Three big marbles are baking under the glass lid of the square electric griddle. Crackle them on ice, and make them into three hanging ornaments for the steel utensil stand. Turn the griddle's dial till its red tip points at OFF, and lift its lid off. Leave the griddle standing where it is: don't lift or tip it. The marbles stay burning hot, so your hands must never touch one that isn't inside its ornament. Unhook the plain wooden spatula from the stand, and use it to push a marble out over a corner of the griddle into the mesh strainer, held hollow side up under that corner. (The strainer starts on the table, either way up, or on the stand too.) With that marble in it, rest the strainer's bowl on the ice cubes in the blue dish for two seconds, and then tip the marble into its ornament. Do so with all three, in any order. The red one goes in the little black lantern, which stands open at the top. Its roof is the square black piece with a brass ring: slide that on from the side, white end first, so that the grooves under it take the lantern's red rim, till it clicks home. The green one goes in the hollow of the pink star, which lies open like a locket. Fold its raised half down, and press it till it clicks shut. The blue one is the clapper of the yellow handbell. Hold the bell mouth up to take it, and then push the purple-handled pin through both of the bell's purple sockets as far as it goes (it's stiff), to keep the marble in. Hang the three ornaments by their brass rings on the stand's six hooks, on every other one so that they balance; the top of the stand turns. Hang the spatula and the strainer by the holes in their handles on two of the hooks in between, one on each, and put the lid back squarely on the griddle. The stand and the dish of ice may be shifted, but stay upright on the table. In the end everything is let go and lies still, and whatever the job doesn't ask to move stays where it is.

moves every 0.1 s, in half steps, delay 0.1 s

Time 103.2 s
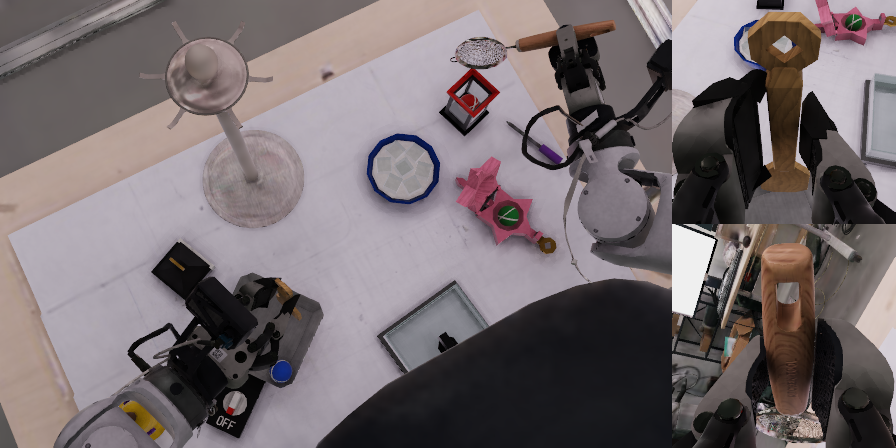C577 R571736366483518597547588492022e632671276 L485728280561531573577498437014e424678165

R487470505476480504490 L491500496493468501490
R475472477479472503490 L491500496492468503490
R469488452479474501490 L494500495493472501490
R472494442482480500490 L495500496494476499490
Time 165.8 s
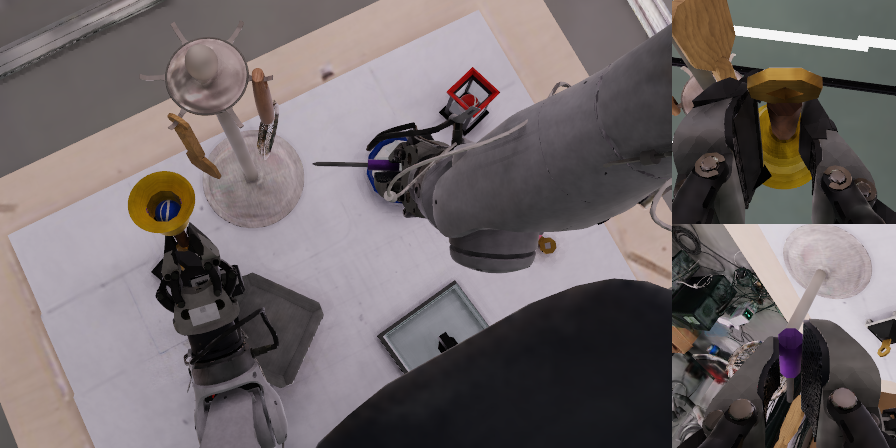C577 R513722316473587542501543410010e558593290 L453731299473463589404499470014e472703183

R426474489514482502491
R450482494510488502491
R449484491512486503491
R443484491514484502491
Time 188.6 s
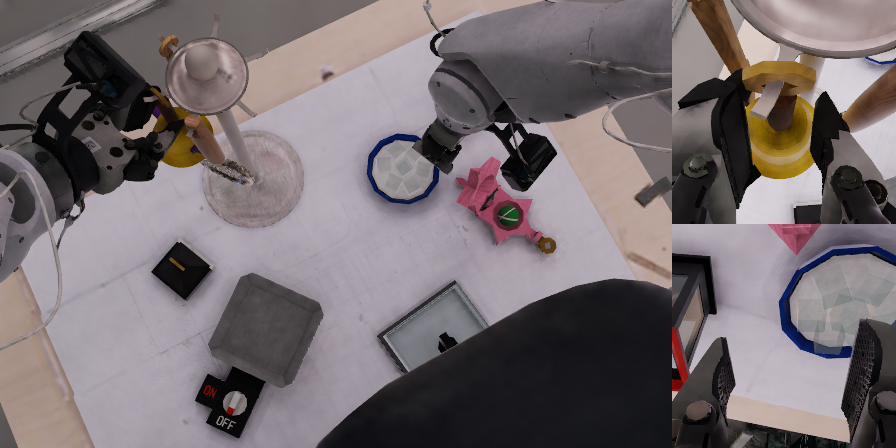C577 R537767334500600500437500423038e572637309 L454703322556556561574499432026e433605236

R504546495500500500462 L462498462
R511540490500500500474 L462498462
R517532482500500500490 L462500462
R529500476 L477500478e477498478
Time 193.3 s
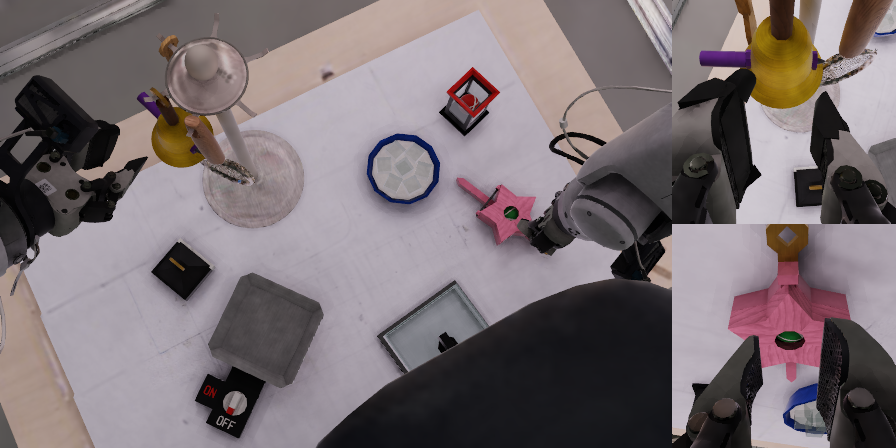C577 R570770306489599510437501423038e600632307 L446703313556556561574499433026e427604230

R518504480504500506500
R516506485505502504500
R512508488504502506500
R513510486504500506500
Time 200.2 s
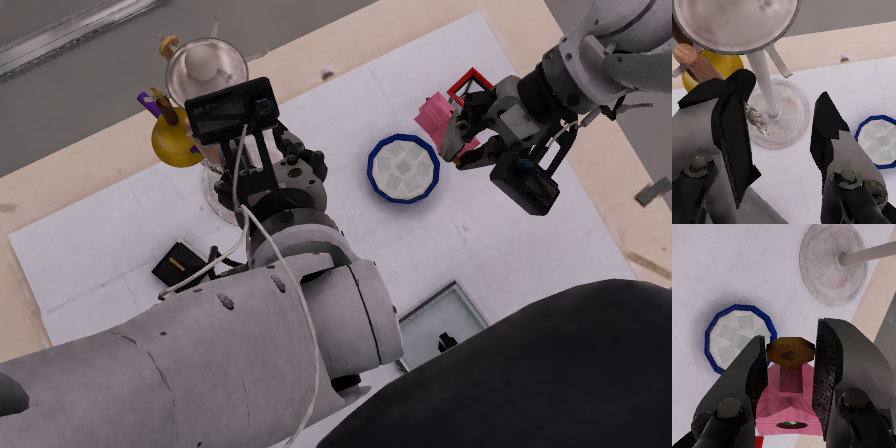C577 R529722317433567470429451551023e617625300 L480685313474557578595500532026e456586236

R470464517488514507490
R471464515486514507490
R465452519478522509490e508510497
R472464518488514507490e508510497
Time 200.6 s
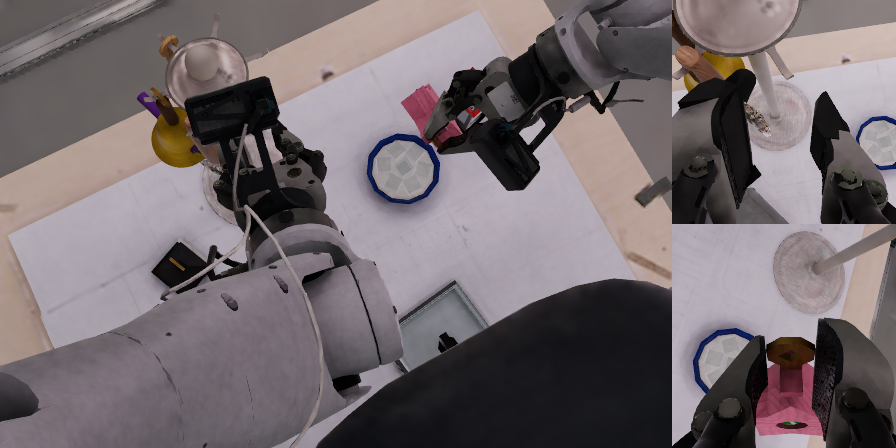C577 R522713321425559471440455566023e617625300 L480685313474557578595500532026e457585236

R474464517485516508490
R466456521476524509490
R460446528474526512490
R462448529476524513490
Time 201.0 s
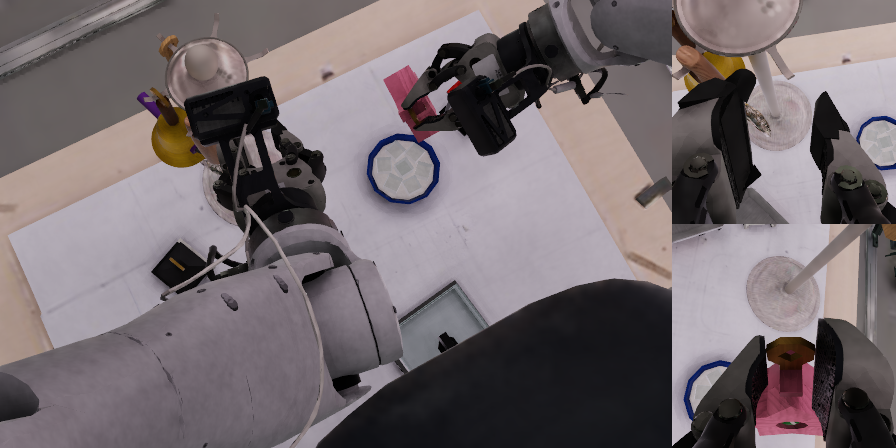C577 R515705325417550475454463580023e617626300 L480685313474557578595500532026e457585236

R465452528474524512490
R466454526474524512490
R468458525474524512490 Le510494498
R474464523475522510490e505512498 Le510494498
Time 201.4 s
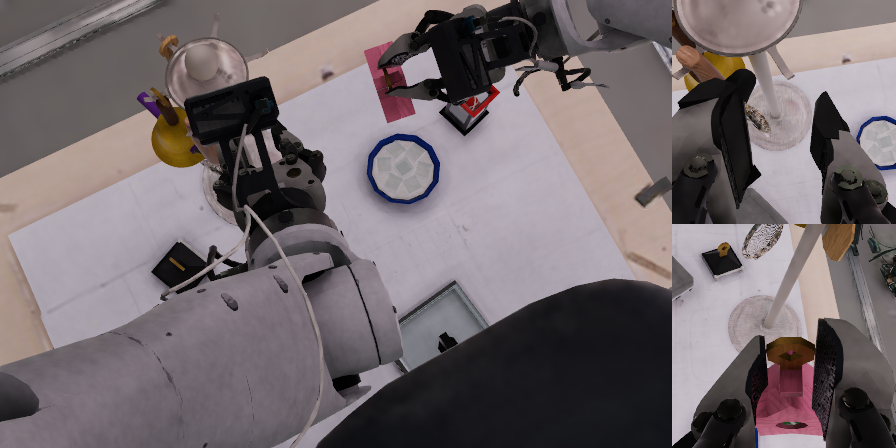C577 R508695331409538483473476593023e617627300 L480685312474557578595500532026e457585236

R484476515484512506490e505512498
R490480513486512507490
R490480517485514508490
R489482515485514508490
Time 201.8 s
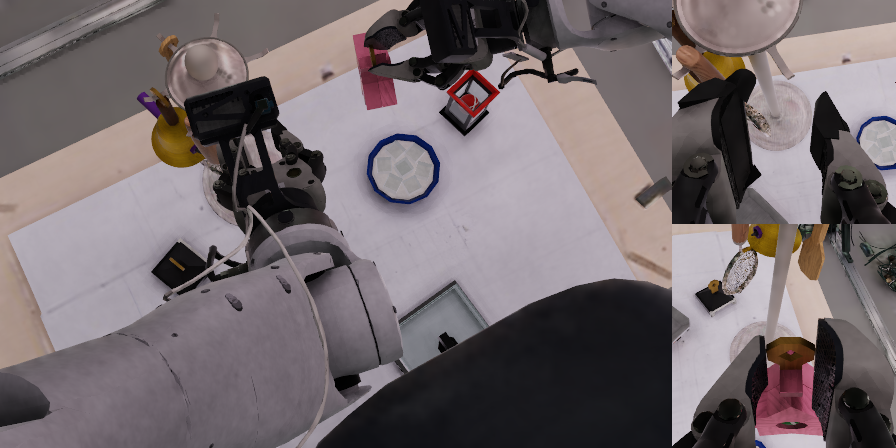C577 R505691335406532488483487598023e617629300 L480685313474557578595500532026e458585236

R490488511489510504490
R494490508492506503490
R494488508491506505490
R493488510490508506490
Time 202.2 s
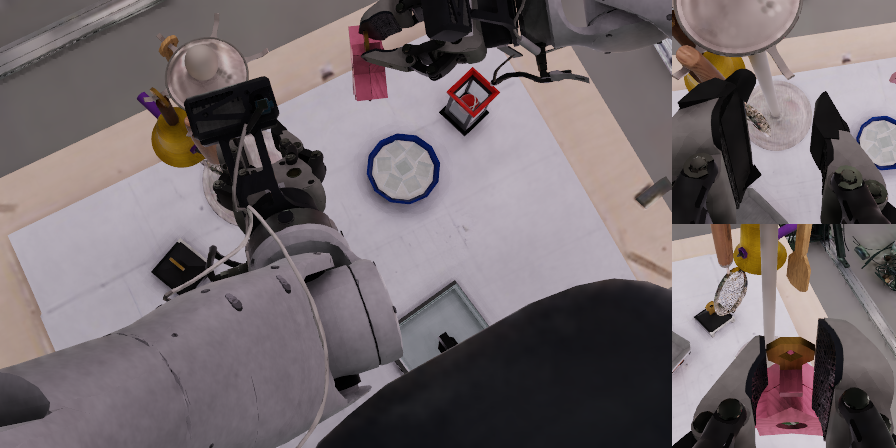C577 R504689337405529492489493599023e617629300 L480685313474557578595500532026e458585236

R493488510491508505490
R493490510491508505490
R496490505494504504490
R498496499
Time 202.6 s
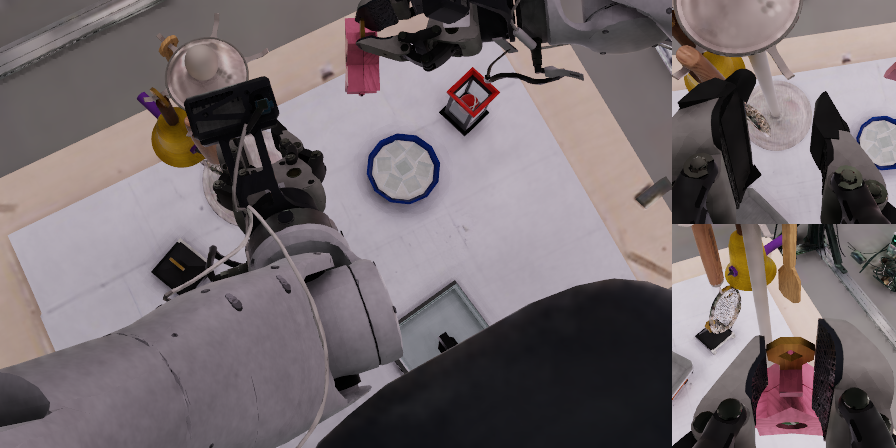C577 R503687339403526496496500600023e617629301 L480685313474557578595500532026e458585236

hold
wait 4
L497510512
L495518520
L495520520
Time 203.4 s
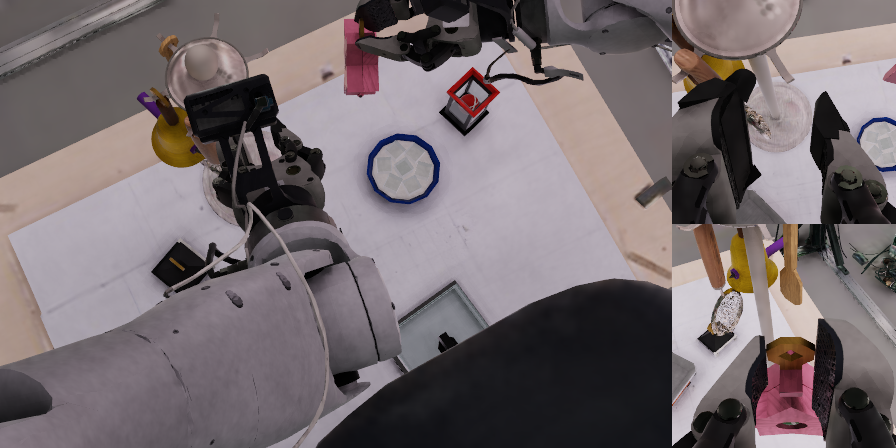C577 R502687339403525495495500600023e617629301 L479686314474557578595500532026e458586236

L498512510
L498508510501498498500
L498508513
L496510514
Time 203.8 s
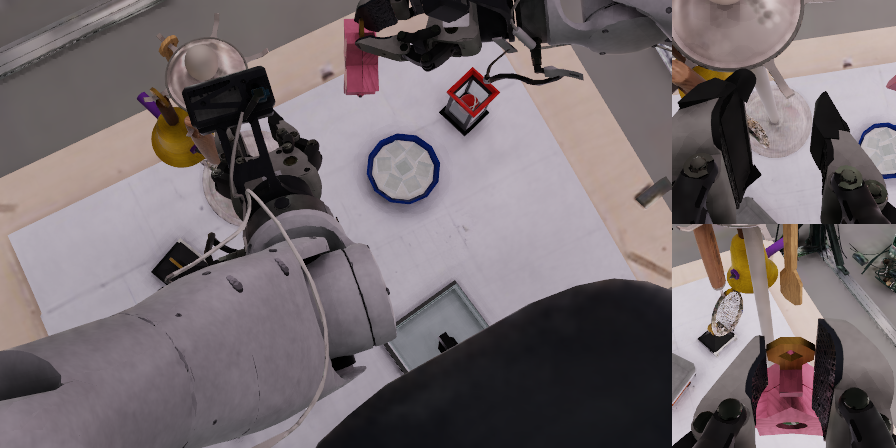C577 R502687339403525495495500600023e617629301 L479688317473557578594500533026e458588238

L497510512
L497510512
L497510512
L498506508
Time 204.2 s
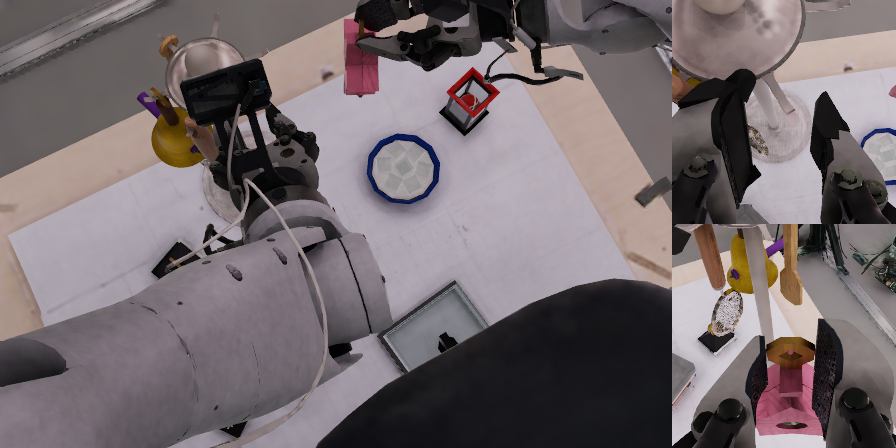C577 R502687339403525495495500600023e617629301 L478690319473557578594500533026e458589239

L499504502
hold
hold
L502502501500500500485
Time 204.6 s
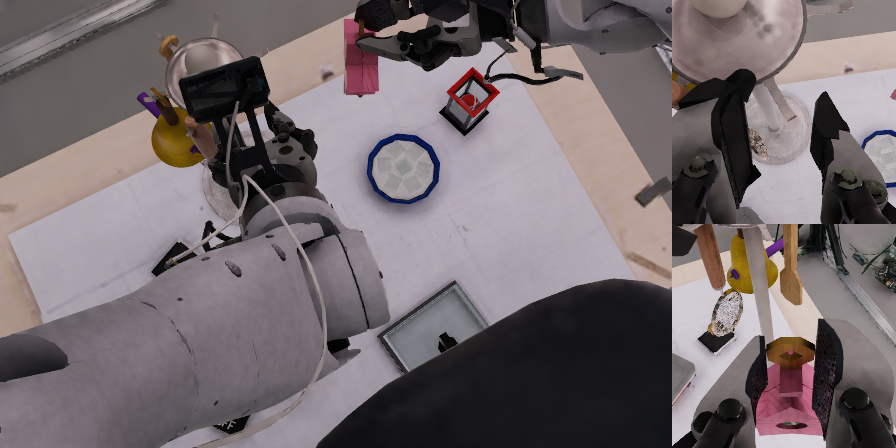C577 R502687339403525495495500600023e617629301 L478690319473557578594500533026e459590240

L502502501500500500485
L501500503500500500491
hold
hold
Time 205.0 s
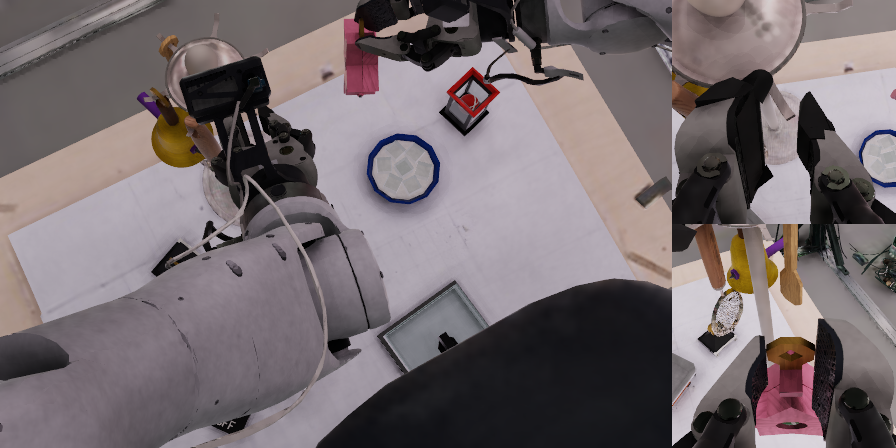C577 R502687339403525495495500600023e617629301 L478690319473557578594499533012e458590240

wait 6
L494500493500512500500
L490500489500522500500
L474500481499526502500
L471498482499530502500
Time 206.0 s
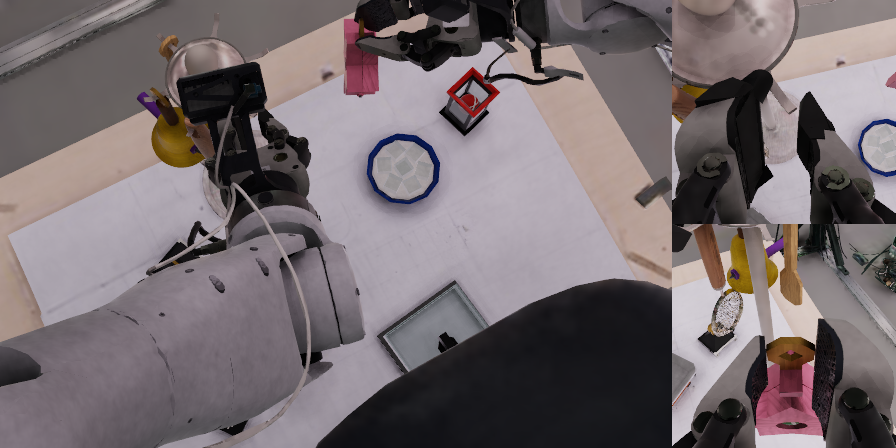C577 R502687339403525495495500600023e617629301 L477690318485557581598499519012e455588237

L466500482499530502500
L463498485499530502500
L461498488499530502500e461488470
L458498491500530500500e460494472
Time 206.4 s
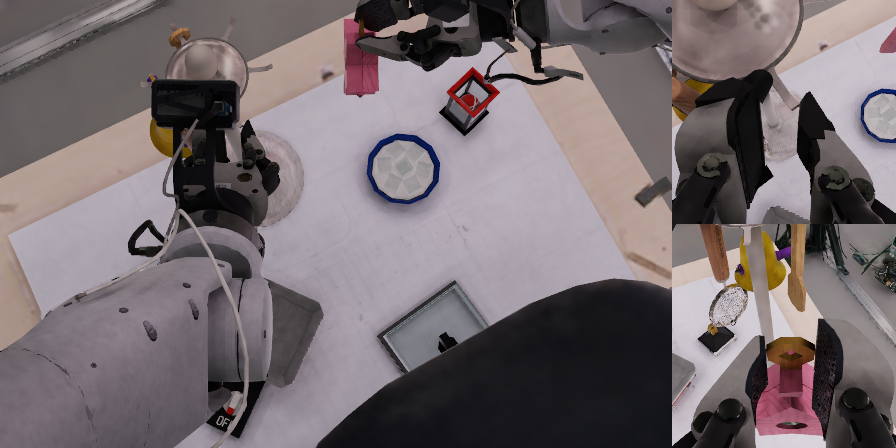C577 R502687339403525495495500600023e617629301 L473690315505557582600500493012e449584232

L461500495500528500500
L457498497501528503500
L459496503502530501500
L460498505502528501500
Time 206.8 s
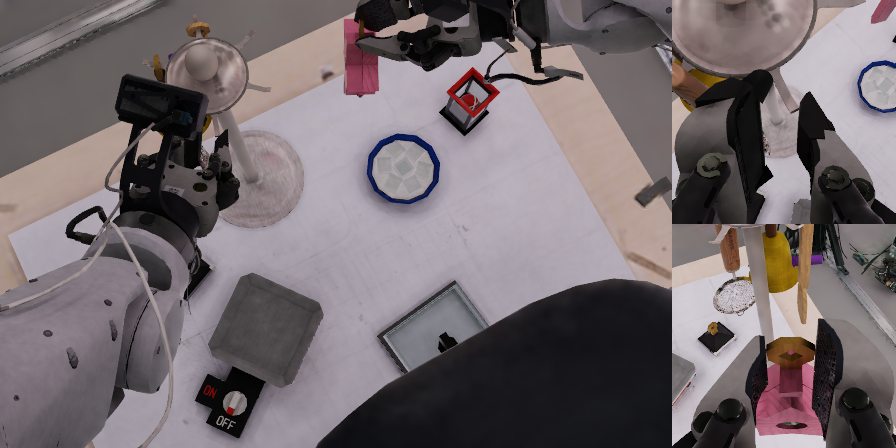C577 R502687339403525495495500600023e617629301 L468690314525557578595499470012e444584228

L471500506499516502500
L476500504499514502500e478510494
L482498505500518500500e474512494
L477500507501514498500
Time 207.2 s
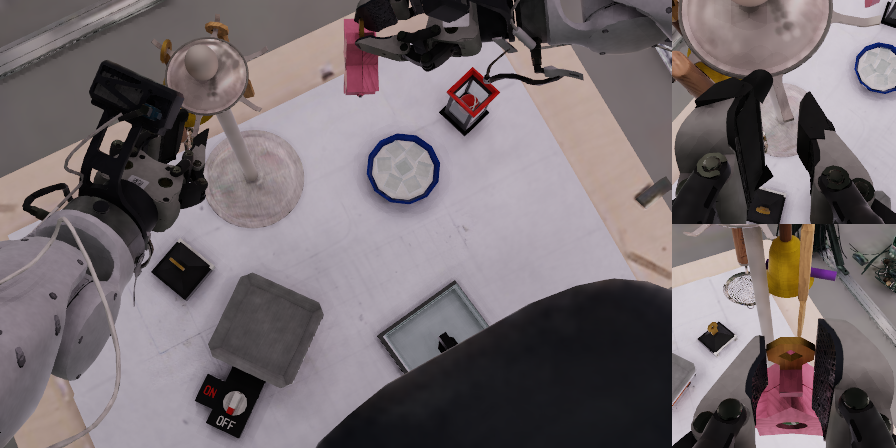C577 R502687339403525495495500600023e617629301 L464690315536558573590500456012e440586227

L482500505500510500500
L484500506500512500500
L486500507500516500500
L481500508502514501500
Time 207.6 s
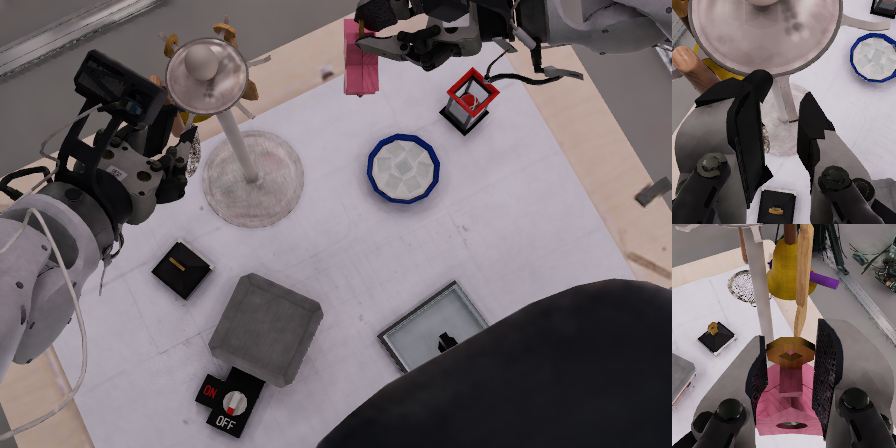C577 R502687339403525495495500600023e617629301 L462690315543558570585500448012e438588227

L488500507503506499500
L494500504
hold
hold
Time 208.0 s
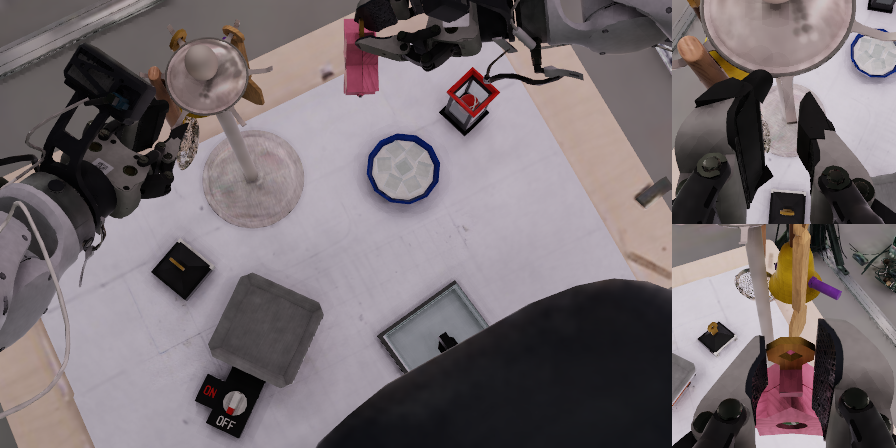C577 R502687339403525495495500600023e617629301 L460690316545557568583500444012e437589228

L498498499500500500517
L498500499498500499517
L498500499500500500510
hold
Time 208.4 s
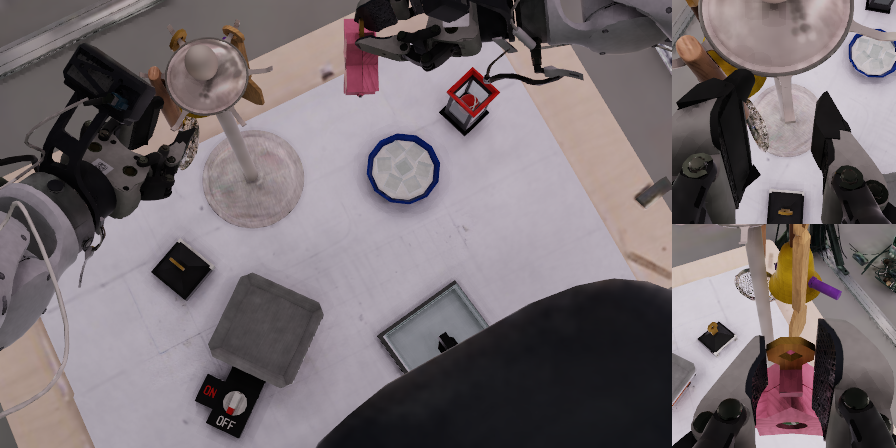C577 R502687339403525495495500600023e617629301 L460690316546557568583500444028e436589227

hold
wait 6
R484500497 L492486485
R468498494500498500490 L481474469
R453500487501494498490 L475470468
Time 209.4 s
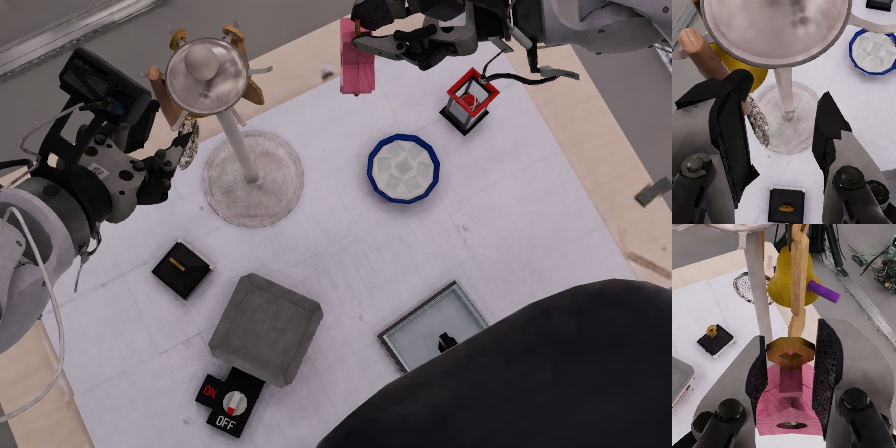C577 R499686338403525495495500600023e615629302 L458688313546557568583500444028e436587225

R452502489501494498490 L480474473
R458504491 L485478480
R472504493 L491484487
R477504493500498500490 L496492494
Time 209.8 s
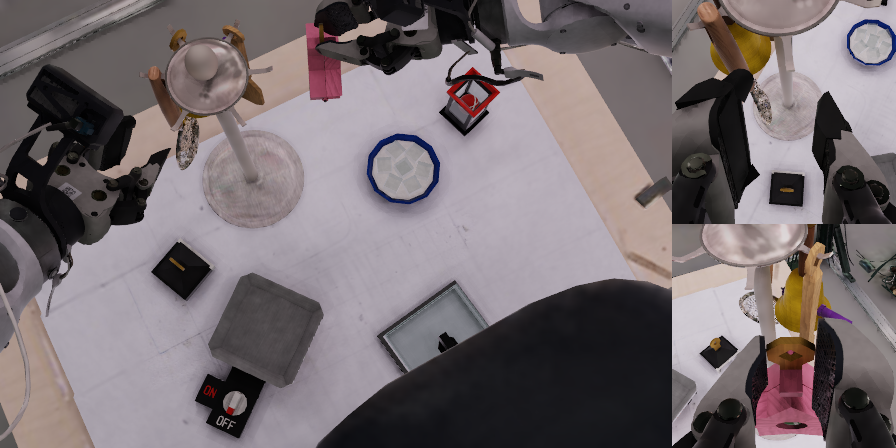C577 R491686337404525493492500600023e609629304 L455684309545557568583500444028e435584220

R480504495
R481504498500498500490
R484502497
R484502497e494512504
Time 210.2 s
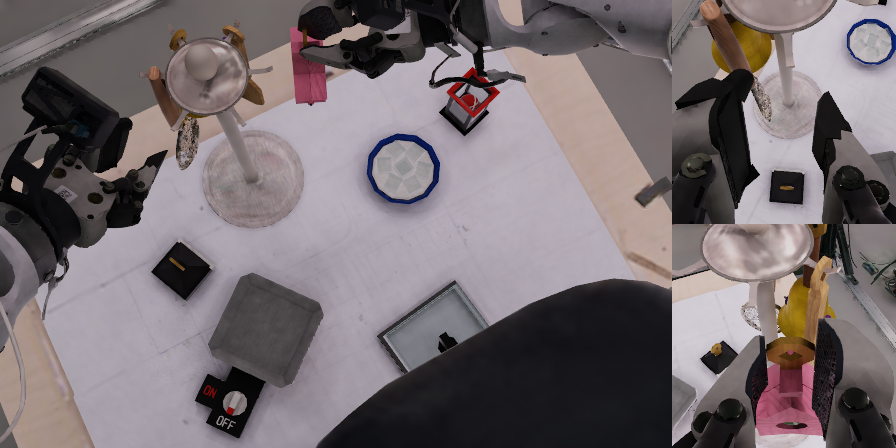C577 R488686336404525491491500600023e606629305 L455684309545557568583500444028e435583220

R486502498501498498490e494512504
R486504498
R491504500
R496504498
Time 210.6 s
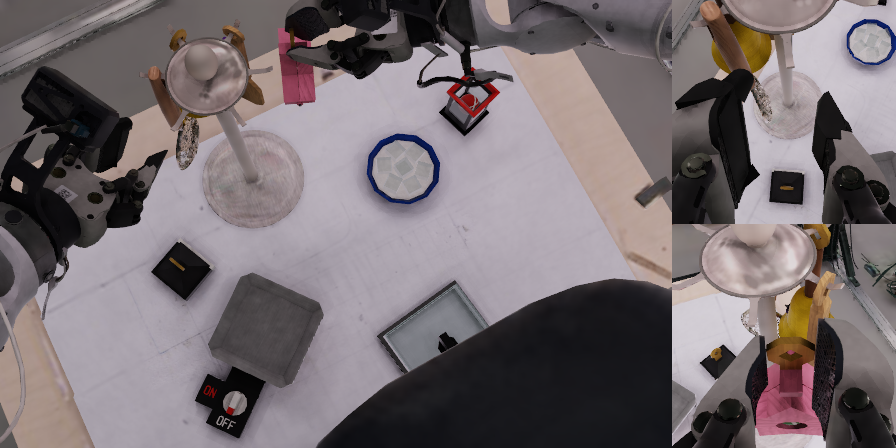C577 R485686335404525491490499599023e605630306 L455684309546557568583500444028e435583220

hold
hold
hold
R502500487499500488490
R502498477500500476490
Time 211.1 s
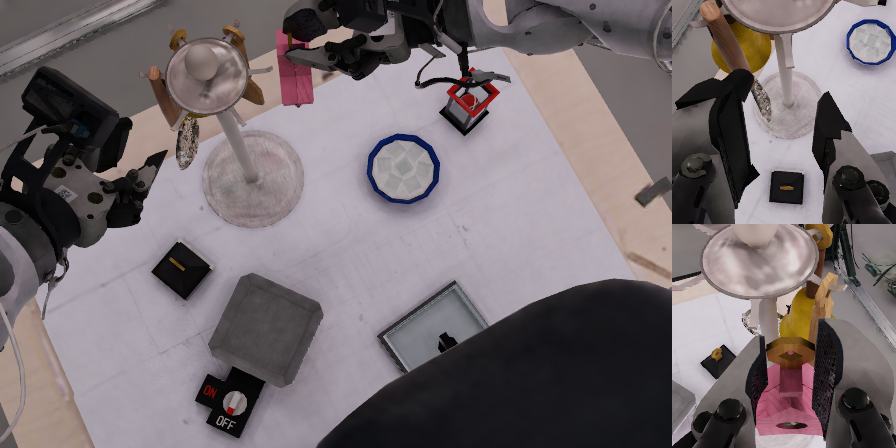C577 R485688335405529491490500600023e605629306 L455684309546557568583500444028e435583220

R494492471502498477490
R486494473504498482490
R482506483502498490490
R481510489
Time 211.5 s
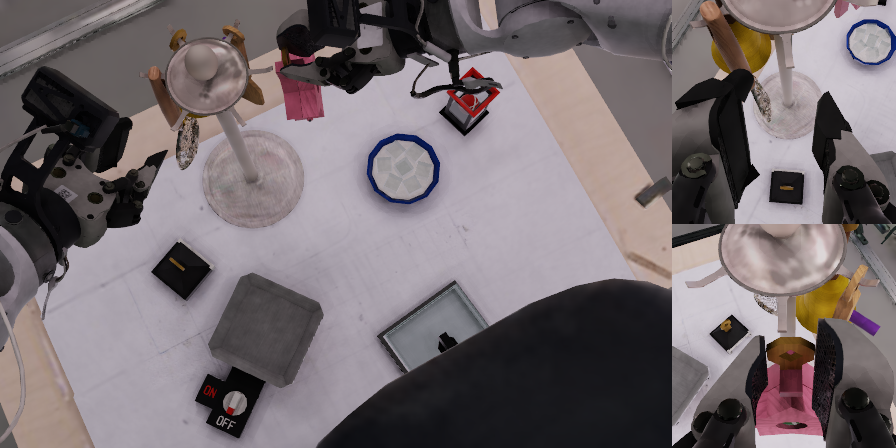C577 R483687330410542491490500599023e604625306 L455684309546557568583500444028e435583220

R487510498
R489508499498500504490
R487506498498500510490
R488510497499500511490
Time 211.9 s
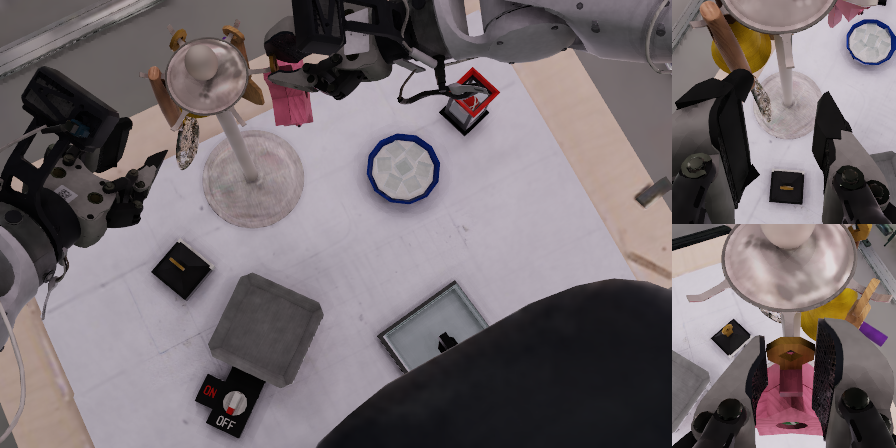C577 R480688330408538490490501599023e602626306 L455684309546557568583500444028e435583220

R492510498499500506490
R492506498498500514490
R489504499499500526490
R494508499499500517490e501536503
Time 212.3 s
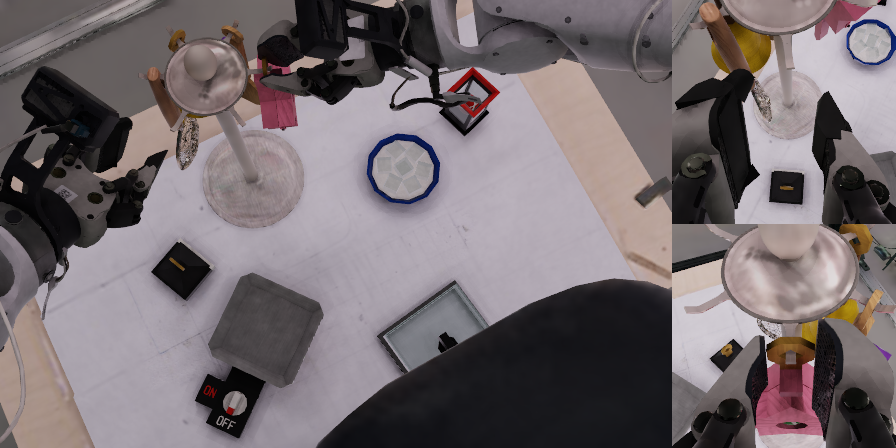C577 R478689329404527490490500599023e601630307 L455684309546557568583500444028e435583220

R498508499e504520500
hold
hold
hold
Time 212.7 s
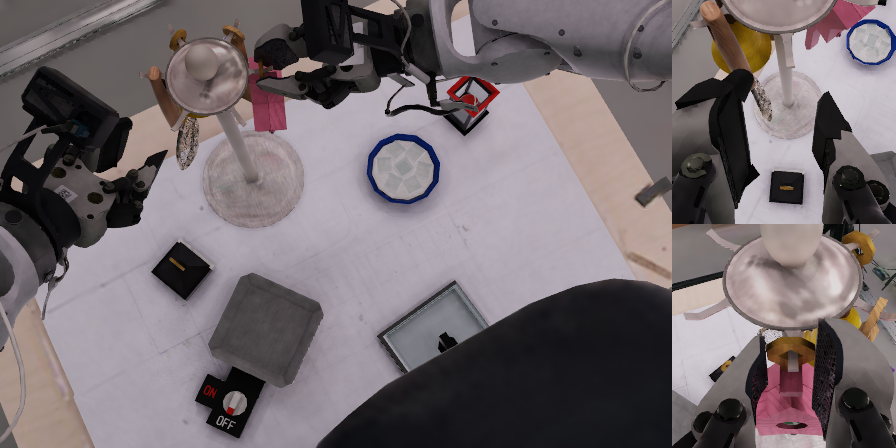C577 R478690329404525490489500599023e601633307 L455684309546557568583500444028e435583220

hold
R502504501
R502508501
R500510500
R500512500
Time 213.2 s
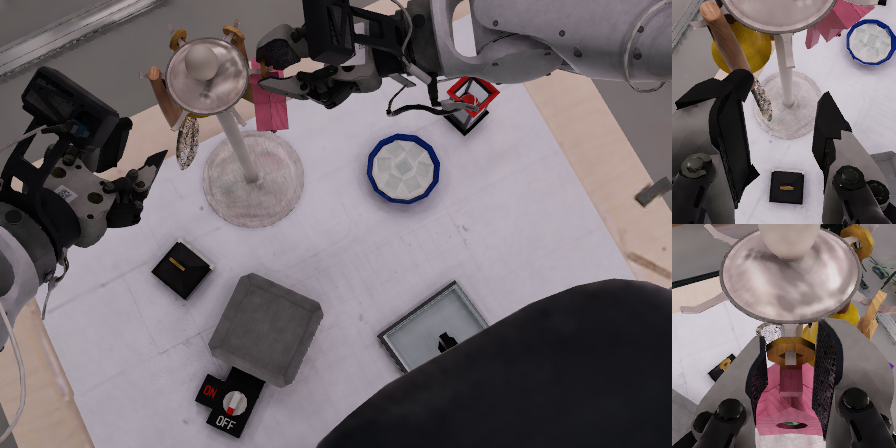C577 R478691330404525490490500599023e601633307 L455684309546557568583500444028e435583220

R499508497
R499506497
R500500500
hold
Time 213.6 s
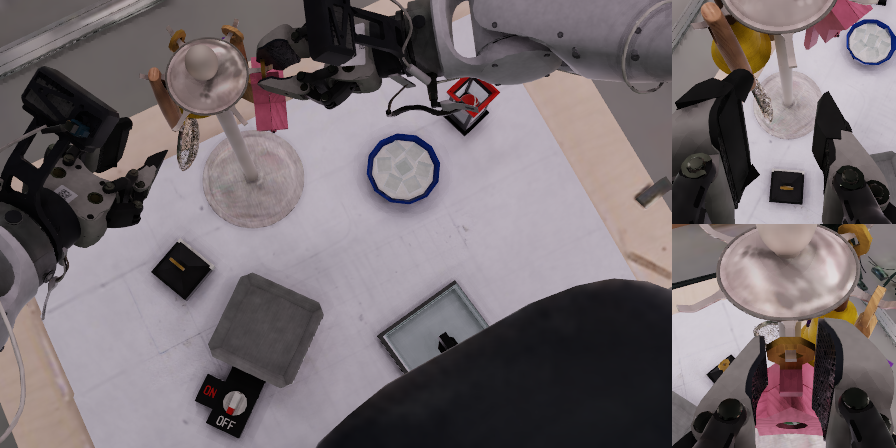C577 R478691330404525490490500599023e601634307 L455684309546557568583500444028e435583220

hold
hold
hold
R500500500500500500514
R500500500500500500514
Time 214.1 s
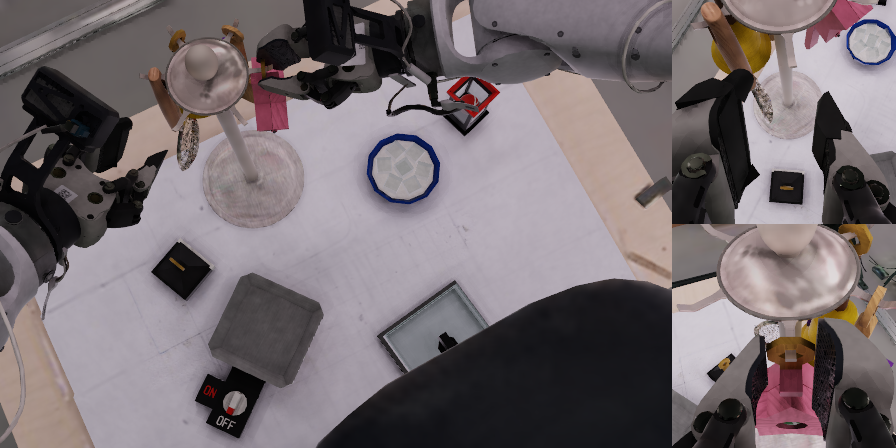C577 R478691330404525490490500599023e601634307 L455684309546557568583500444028e435583220

R500500500500500500511
hold
hold
hold
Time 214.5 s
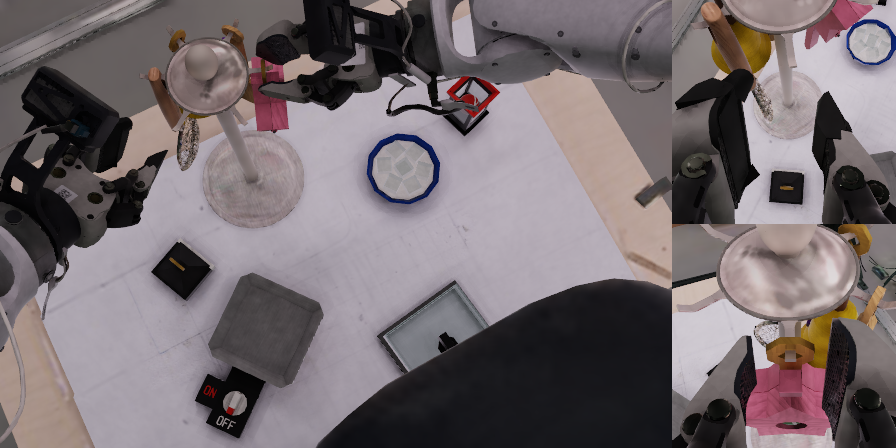C577 R478691330404525490490500599035e601634307 L455684309546557568583500444028e435584220

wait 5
R523500502 L493526492497500501512
R547500504 L484554482495500502512
R554502508 L480574477492500503508
R548500507 L483574481492502503500
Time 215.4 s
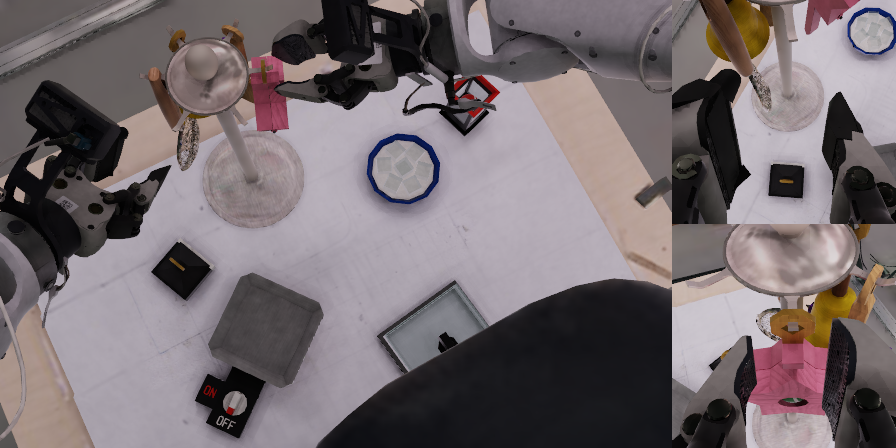C577 R485691330404525490489500599035e605633306 L453692306545559566583500444039e433588222

R544500505 L485574484494502504500e472548518
R544504505499506502500 L486576487494502504500e470552517
R546508506499510502500e547514480 L490576489
R547512504498510499500e548516478 L491576491495502502500
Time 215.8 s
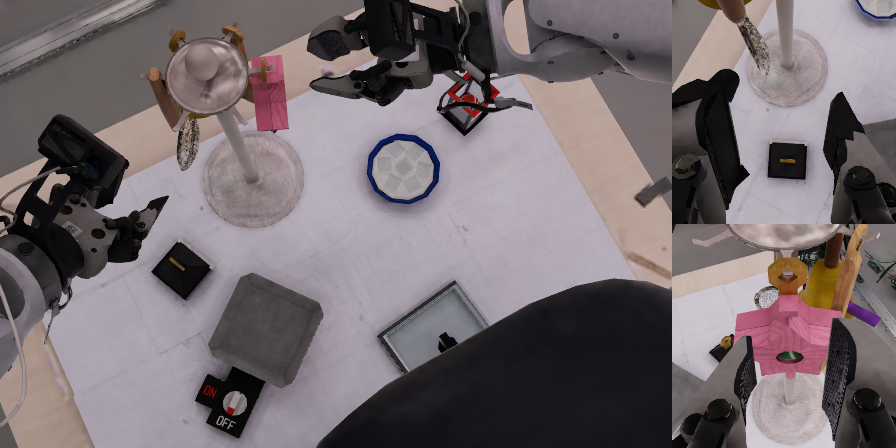C577 R493692331403525493492500600035e612634303 L449707303545563564582499443040e429596226

R529508505498506499500 L494548493
R530524503500510500540 L496544494
R541544502500516500540 L493558492499502502500
R555562500496520498527 L492576485495502502500
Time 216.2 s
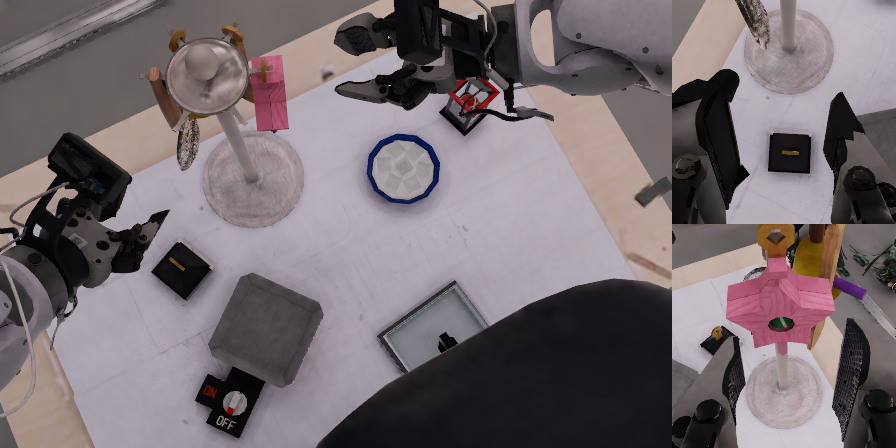C577 R500696333403525501501500600066e618636300 L448717301545565562581499442040e427604229

R536540499496512498508 L495548491e485538504
R532540497496510498500 L492548489496502503500e483540499
R537548502498514499500 L488556488
R548566501496518498500 L487572481496502503500
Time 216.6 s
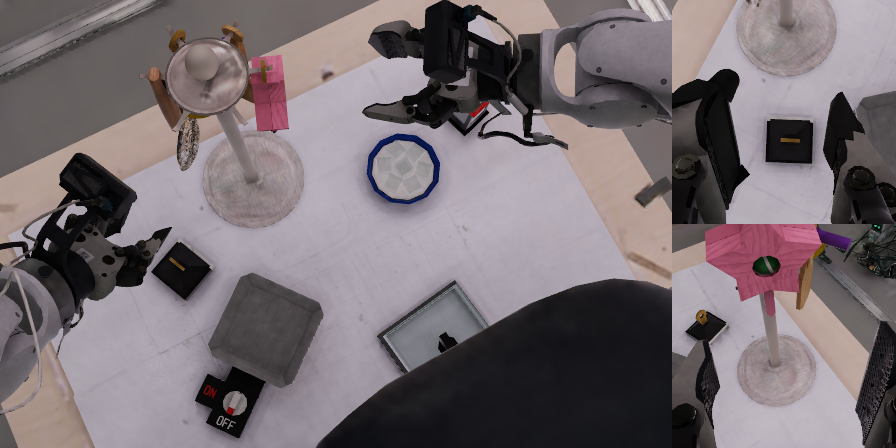C577 R507705334404525510511501599074e622639297 L446728299545567560581499441040e424612231

R532544497496510498500e518522486 L493548488
R532542497496510498500e516522485 L491546487
R539548505498514499500 L487556481499502502500
R550564502497516496500 L483572470496504503500
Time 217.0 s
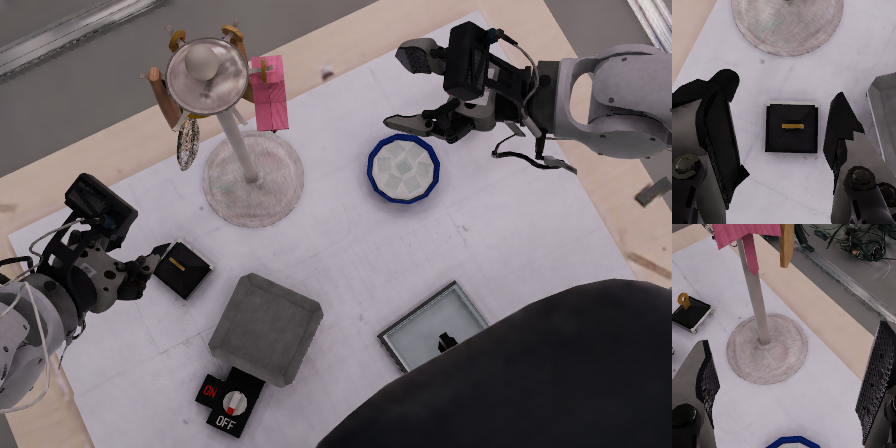C577 R514714334405526518520503598074e625643295 L444739296545568559580499440040e423621232

R533544500499510497500 L487548481e488540492
R533542500498510499500 L489546481e487540490
R541550506498514499500 L484554482499500502500
R550566502497516496500 L483568470
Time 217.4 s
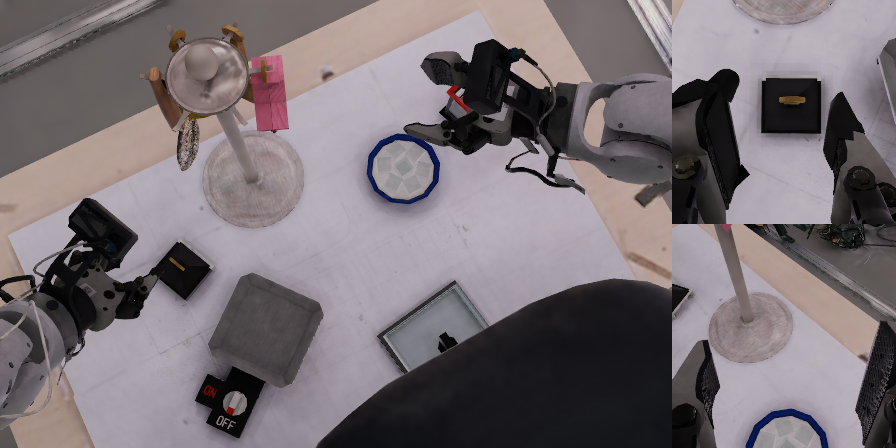C577 R521723335407526527528503596074e626646294 L441749291545569557579499439040e421630231

R533544500497510496500 L490544480497502501500
R531544499497508496500 L495542487
R539550505499512497500 L495548496499502502500
R550564502497516496500e503530488 L502558490497504501500
